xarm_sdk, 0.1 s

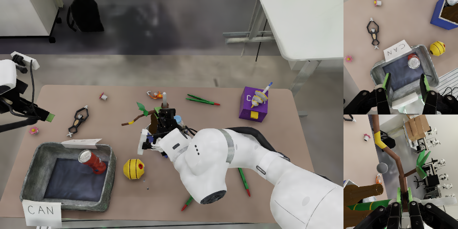R 456 26 260, 88 40 -27, 36 -18 92, 11. L 399 350 349, 19 -29 -94, -51 -85 15, 55. Camera 28 -5 952, 51 -2 -86, -2 -100 0
right.set_servo_cartesian([456.4, 26.1, 260.3, 106.4, -17.3, 109.3])
right.set_gripper_position(108)
left.set_servo_cartesian([398.9, 350.1, 349.2, 170.8, -18.0, -28.2])
left.set_gripper_position(536)

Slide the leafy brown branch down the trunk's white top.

right.set_servo_cartesian([456.5, 25.9, 255.8, 106.2, -17.3, 109.4])
right.set_gripper_position(0)
left.set_servo_cartesian([399.1, 350.2, 349.2, 170.8, -18.0, -28.3])
left.set_gripper_position(528)
